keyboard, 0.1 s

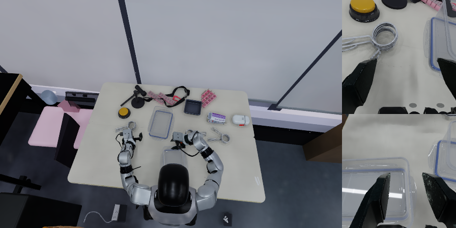R 14 1055 396, -76 65 -5, -4 3 100, 43. L -220 1091 477, 9 52 85, 98 -18 0, 82. Camera 1175, 0 87 49, 100 -1 0

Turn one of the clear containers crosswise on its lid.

R> d2 x1 L> a2 r2 w8 q3 l1
